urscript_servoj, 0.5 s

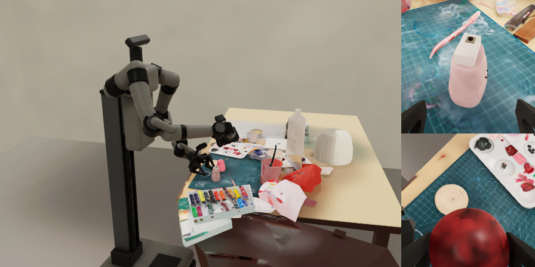R joints -31 23 -41 -88 -3 -14 -84, 407 64 163, -40 64 -65, 73 65 19, 59. L joints 25 32 -40 -120 2 11 18, 363 -25 37, 84 -39 -37, -42 -91 0, 73. Camera 892 -1666 861, -31 89 -34, 94 33 0
servoj([-0.5494, 0.4034, -0.7218, -1.5367, -0.0599, -0.2414, -1.4676]) # right
rq_move(88) # right
servoj([0.4291, 0.5514, -0.6910, -2.0951, 0.0433, 0.1905, 0.3131]) # left
rq_move(49) # left

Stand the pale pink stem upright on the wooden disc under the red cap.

servoj([-0.6112, 0.3923, -0.7790, -1.4871, -0.0350, -0.2366, -1.4443]) # right
rq_move(103) # right
servoj([0.4907, 0.4006, -0.6016, -2.0649, -0.0714, 0.2484, 0.1882]) # left
rq_move(51) # left
